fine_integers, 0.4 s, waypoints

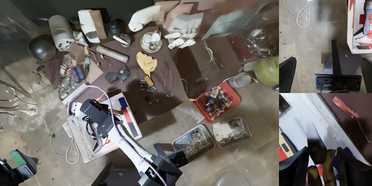R 389 7 183, 44 41 -80, 80 -57 15, 37. L 275 271 405, 48 3 -87, 2 -100 -2, 87. Camera 267 -167 990, 16 -6 -99, -37 -93 0
38853,747,18265,-24921,-13607,-9216,3660,27546,27052,40499,-30205,-276,-7794,8694

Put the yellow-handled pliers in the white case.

36345,3003,6788,-21962,-17417,-8135,0,27524,27052,40515,-30203,-267,-7796,8700
